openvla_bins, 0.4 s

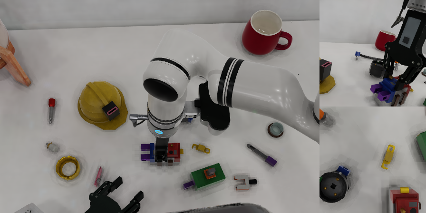R -2 90 748, -6 42 90, 1 91 -42, 28. L -67 172 712, 63 -49 61, 78 40 -48, 52. Camera 775, 0 -43 -90

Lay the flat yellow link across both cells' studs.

129 129 128 128 129 128 178 128 128 128 128 128 128 214
